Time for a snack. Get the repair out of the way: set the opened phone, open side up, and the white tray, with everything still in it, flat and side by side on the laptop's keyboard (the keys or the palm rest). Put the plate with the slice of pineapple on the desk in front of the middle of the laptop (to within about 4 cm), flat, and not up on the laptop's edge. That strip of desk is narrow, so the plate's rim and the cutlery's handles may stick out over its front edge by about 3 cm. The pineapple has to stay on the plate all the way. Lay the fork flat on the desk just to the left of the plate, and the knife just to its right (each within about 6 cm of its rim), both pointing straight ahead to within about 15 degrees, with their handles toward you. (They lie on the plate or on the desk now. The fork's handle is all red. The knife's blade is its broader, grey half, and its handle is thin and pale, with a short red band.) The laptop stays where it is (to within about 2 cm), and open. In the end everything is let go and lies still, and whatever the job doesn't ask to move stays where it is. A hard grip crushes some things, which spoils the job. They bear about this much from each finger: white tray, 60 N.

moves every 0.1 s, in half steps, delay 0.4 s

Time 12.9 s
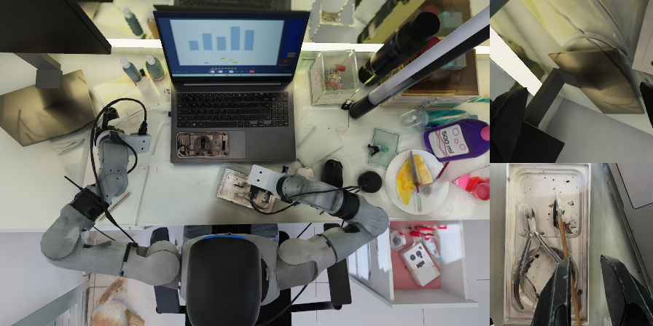C583 R512708259449584517532501595021e571666238 L417690297461572557471549418082e417649228

R494512500
R494506498
R496504498500500500480
R496504498500498500480
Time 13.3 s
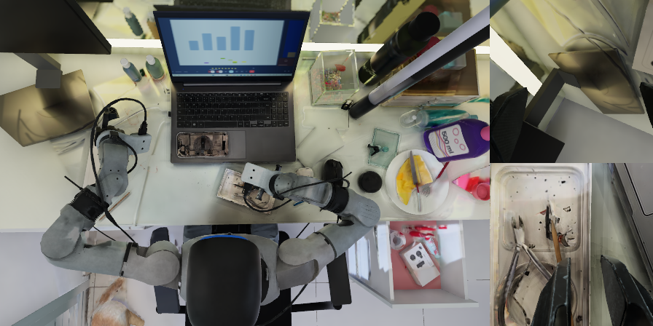C583 R510713261451585517533500594021e569668241 L417690297461572557471549418082e417649228

R496502498498498500493
R498502496
R498496494e502488502
R498492494e502484502
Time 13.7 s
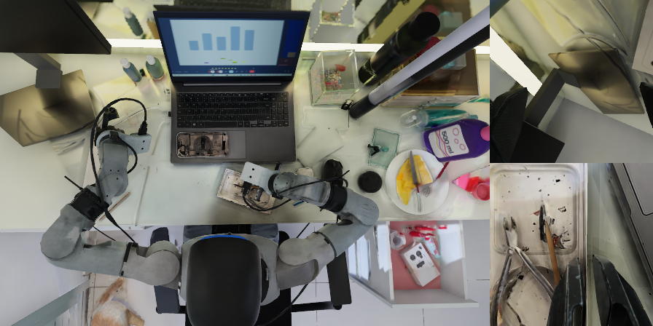C583 R510713261451585518534499594005e569669241 L417690297461572557471549418082e417649228

R498482496
R494472496
R498464498
R498460498
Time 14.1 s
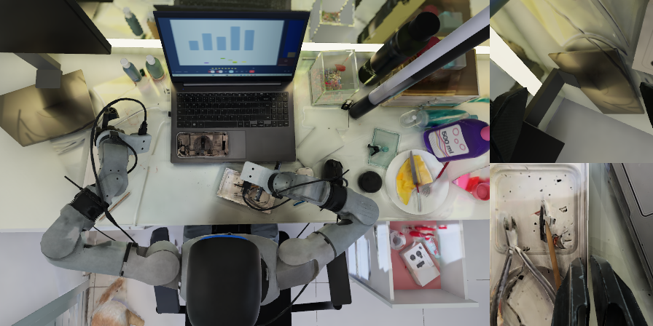C583 R511712261452586518533499594005e569667241 L417690297461572557471549418082e417649228

R500474498
R498488498
R500496500
R498496502
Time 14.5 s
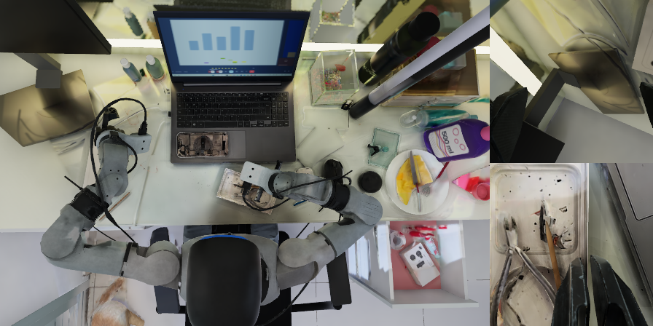C583 R510708261451586518532499595005e569664242 L417690297461572557471549418082e417649228

R498496502
hold
R498496502
hold
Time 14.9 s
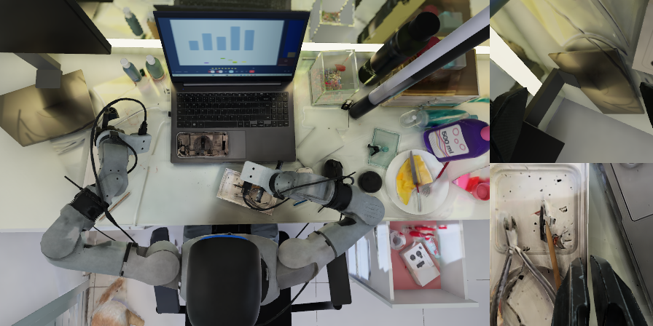C583 R510706261451586517532500595005e569663242 L417690297461572557471549418082e417649228

hold
hold
hold
R501496514
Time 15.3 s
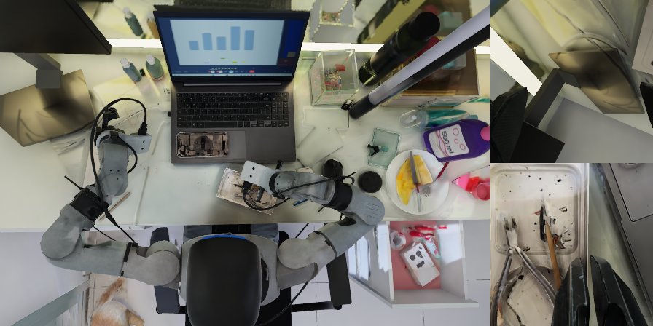C583 R510706261451585517533500595005e569662243 L417690297461572557471549418082e417649228

R502490528502498500496
R506488556502496500496
R509488578502496500496
R513494593502492500496
R517500599502488498496
R521506599502476498496
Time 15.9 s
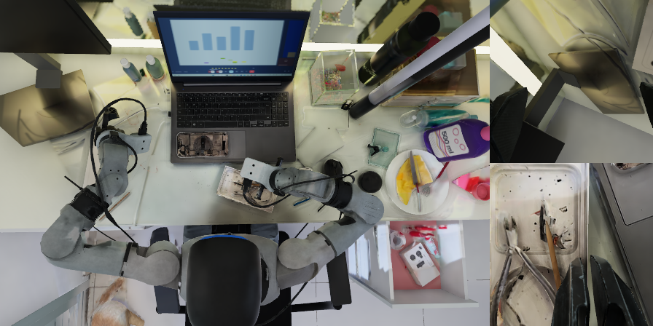C583 R510704266450585515530501595005e567662245 L417690297461572557471549418082e417649228

R527508596502466496496
R530508584502462496496
R531506572504460496496
R530508552504470496496
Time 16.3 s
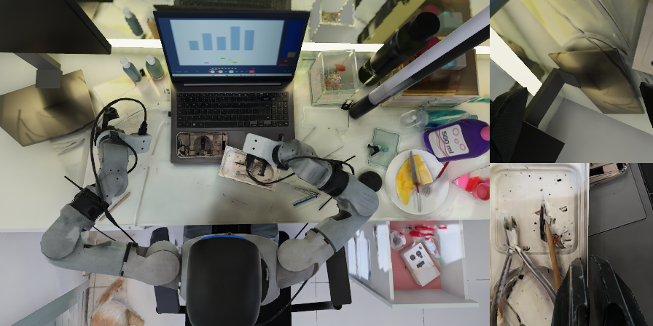C583 R511703281447584512524502597005e564661249 L417690297461572557471549418082e417649228

R525508540504478496496
R516514521502488498496
R505518510502494498496
R502520502
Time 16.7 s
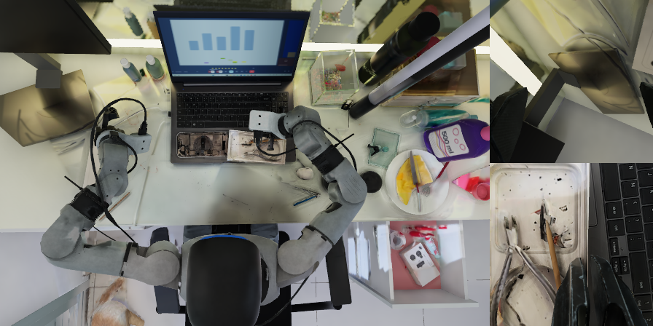C583 R515705294446584500503501600005e558661254 L417690297461572557471549418082e417649228

R500522500
R498516502
R500512502
R498506502
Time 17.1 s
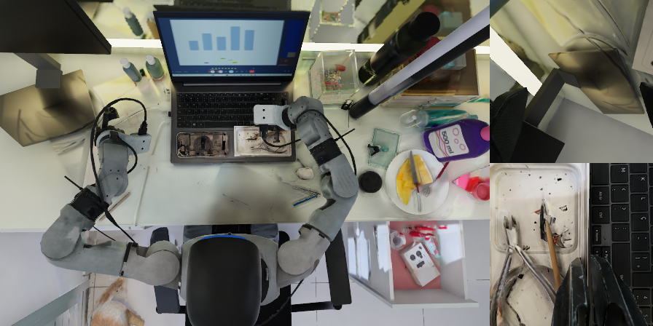C583 R518709296447585498498501600005e556663255 L417690297461572557471549418082e417649228

R498504500
R498506500502498500515
R498504500502498500515
R498504500500498500512
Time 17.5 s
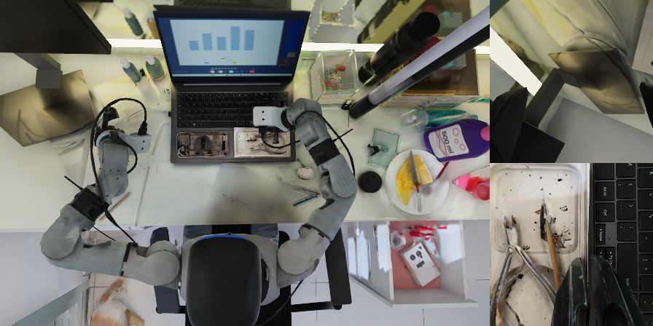C583 R517710296447585498498501600005e555664255 L417690297461572557471549418082e417649228

hold
hold
hold
hold
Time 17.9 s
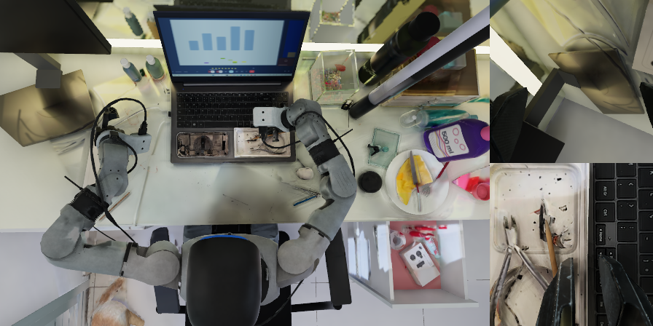C583 R517711296447584498498501600018e555664255 L417690297461572557471549418082e417649228

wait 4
R506488502
R514476501
R546452499508500499500
R578434496514500501500
R607448484528498500500
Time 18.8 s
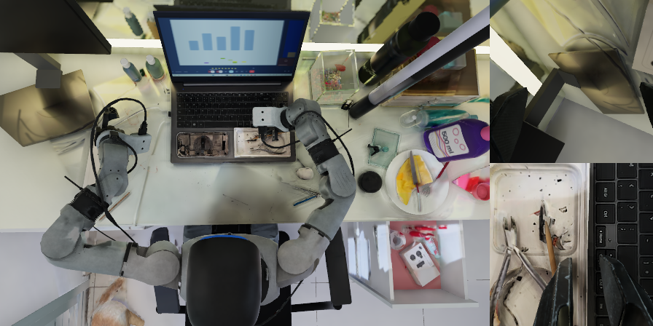C583 R517710296447585498497501600019e557663254 L417690297461572557471549418082e417649228

R620472471538496499500
R628494463548498495500
R622496461551498490500
R613496458551504488500
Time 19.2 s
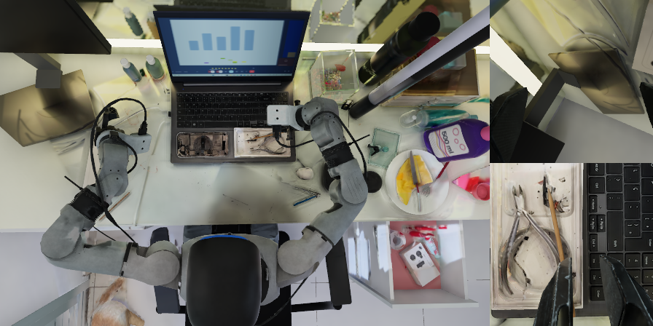C583 R535702295449586508499490600019e565659246 L417690297461572557471549418082e417649228

R611494456551510486500
R611490454547518487500
R605492450541522487500
R606490444537528487500
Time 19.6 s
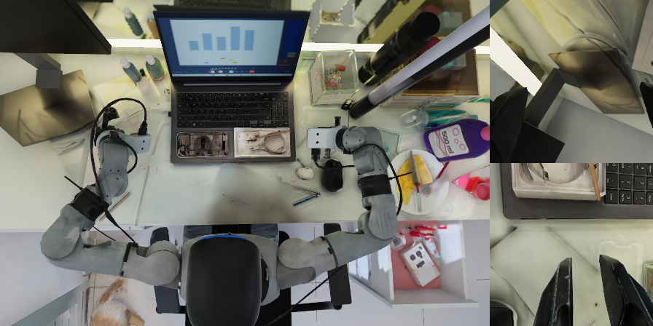C583 R560704287458585533501464593019e574652229 L417690297461572557471549418082e417649228

R608492438533534488500
R611494428529538488500
R615496420525542486500
R616498408523544482500
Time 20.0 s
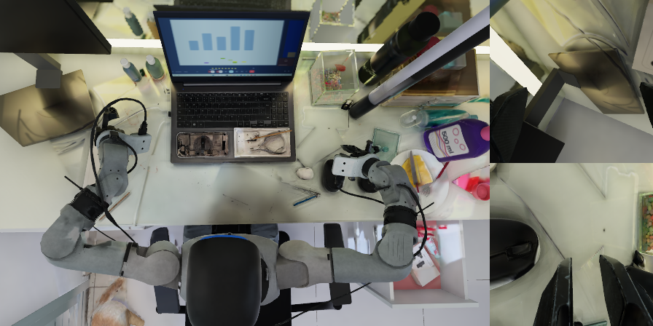C583 R577703279470578555507444583019e574645220 L417690297461572557471549418082e417649228

R617494401521544478500
R617496390516544473500
R616494384514544467500
R603518374506540466500
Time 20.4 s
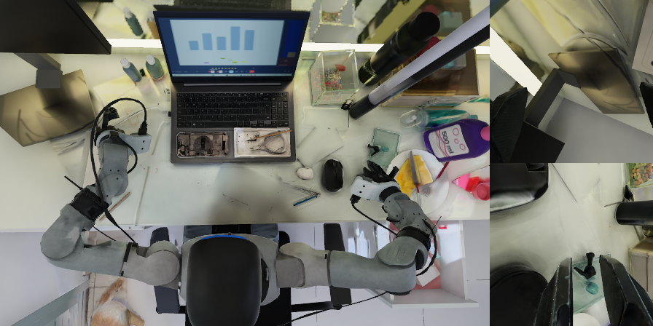C583 R593703268488566574521429567019e573641217 L417690297461572557471549418082e417649228

R595536367499534462500
R572542379491524465500
R554538390488516469500
R535516427488510479500
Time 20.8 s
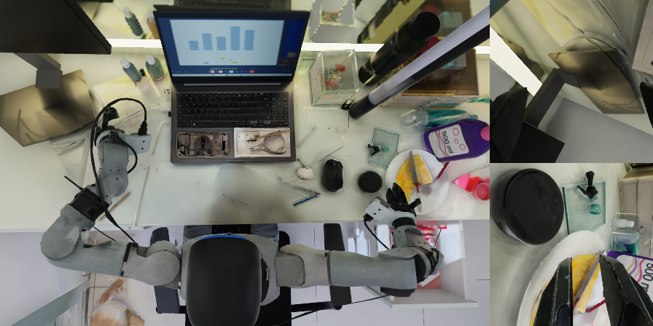C583 R610703252515556582525418551019e574644216 L417690297461572557471549418082e417649228

R527500452489506485500
R520490469489504489500
R518492469489504491500
R516494469489504493500
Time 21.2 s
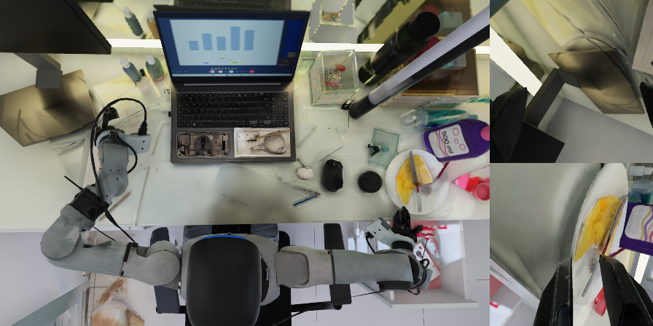C583 R617712238531552580520415548019e576651214 L417690297461572557471549418082e417649228

R516492469489502493500
R512494477492502495500
R507496487494500496500
R503500492
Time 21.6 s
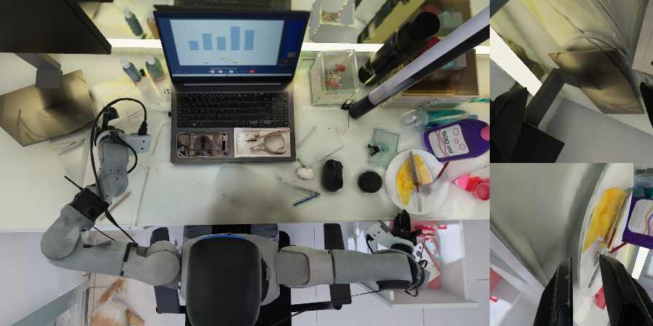C583 R618711237532552579518415549019e577652214 L417690297461572557471549418082e417649228

R502500494
hold
hold
hold
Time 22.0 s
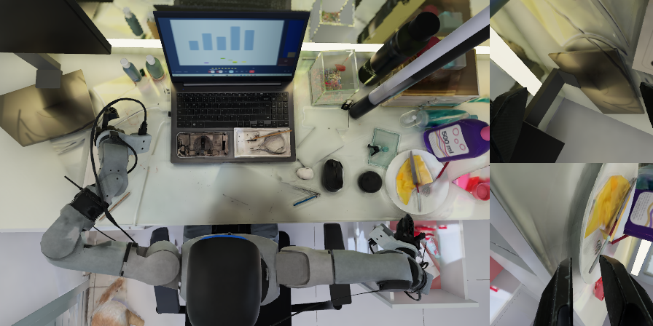C583 R620711235534554577516416551019e576652214 L417690297461572557471549418082e417649228

R515508511
R530518522500500496500
R538518531502500494500
R534516534
R524510532
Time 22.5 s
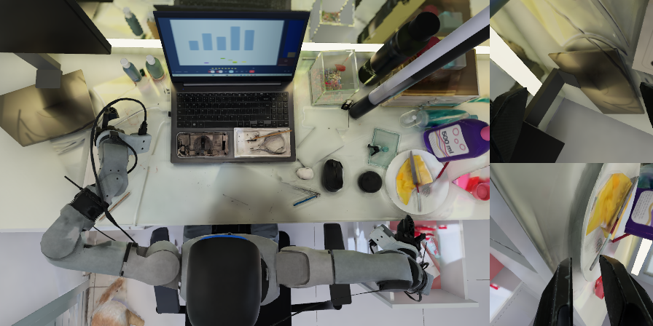C583 R621712235534555576516417553019e577654214 L417690297461572557471549418082e417649228

R518508531
R510504523
R506504522
R501504514
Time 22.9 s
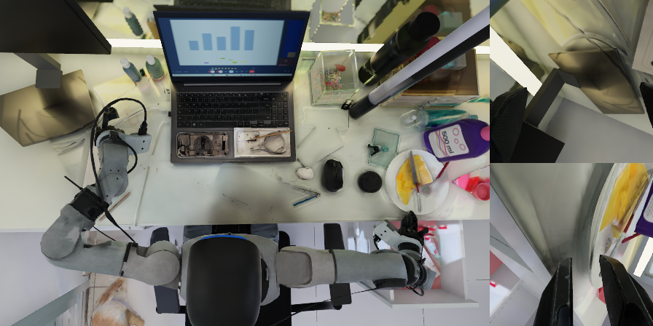C583 R626716238535556575514417555019e577659213 L417690297461572557471549418082e417649228

R501502512
R499504510504500502481
R499504510504500502481
R499502508504500502493
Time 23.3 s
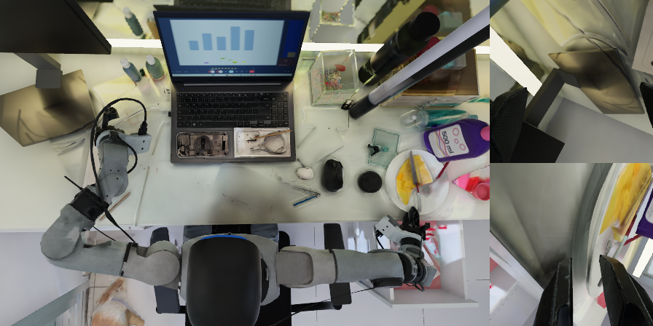C583 R628716240536555575513417554019e577661213 L417690297461572557471549418082e417649228

R496506502
R494498500508500501500
R494492498516500499500
R491480493522500496497
